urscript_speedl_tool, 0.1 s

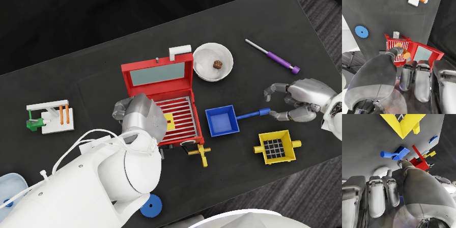R 274 876 308, -61 79 -6, 14 3 -99, 29, tips -52 -75 198, -46 -110 197, -24 -75 100, -4 -78 94, 14 -85 84. L -73 697 207, -41 86 31, 42 -12 90, 18, tips -43 84 195, -44 111 195, -22 76 100, -2 78 94, 15 87 84. Camera 964, 0 95 31, 100 0 0

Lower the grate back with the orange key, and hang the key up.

speedl(in_tool([0.000, 0.000, 0.000, 0.00, 0.00, 0.00]), a=5) # right
rq_move(174) # right
set_thumb([0.000, 0.000, 0.000]) # right
set_index([0.000, 0.000, 0.000]) # right
set_middle([0.000, 0.000, 0.000]) # right
set_ring([0.000, 0.000, 0.000]) # right
set_little([0.000, 0.000, 0.000]) # right
speedl(in_tool([0.195, -0.022, 0.286, -0.09, -0.12, -0.26]), a=5) # left
rq_move(254) # left
set_thumb([0.000, 0.000, 0.000]) # left
set_index([0.000, 0.000, 0.000]) # left
set_middle([0.000, 0.000, 0.000]) # left
set_ring([0.000, 0.000, 0.000]) # left
set_little([0.000, 0.000, 0.000]) # left
